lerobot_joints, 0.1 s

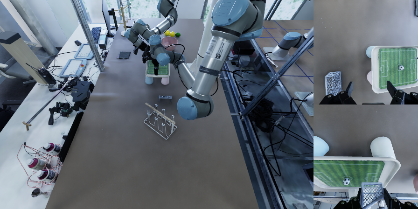R joints 43 -25 58 -135 150 22, 458 -67 150, -70 1 -71, -2 -100 0, 55. L joints -42 -113 -115 -92 -124 -64, 417 210 206, -1 -20 -98, -2 -98 20, 88. Camera 376 1125 1004, 3 -58 -81, -100 -4 -1
{"right_j1.pos": 43.3, "right_j2.pos": -24.9, "right_j3.pos": 57.7, "right_j4.pos": -134.6, "right_j5.pos": 149.8, "right_j6.pos": 22.0, "right_grip.pos": 63, "left_j1.pos": -42.1, "left_j2.pos": -112.8, "left_j3.pos": -115.4, "left_j4.pos": -92.1, "left_j5.pos": -124.2, "left_j6.pos": -63.8, "left_grip.pos": 100}

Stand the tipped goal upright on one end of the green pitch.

{"right_j1.pos": 42.8, "right_j2.pos": -25.1, "right_j3.pos": 55.5, "right_j4.pos": -131.5, "right_j5.pos": 149.9, "right_j6.pos": 23.2, "right_grip.pos": 17, "left_j1.pos": -42.1, "left_j2.pos": -112.8, "left_j3.pos": -115.4, "left_j4.pos": -92.1, "left_j5.pos": -124.2, "left_j6.pos": -63.8, "left_grip.pos": 100}
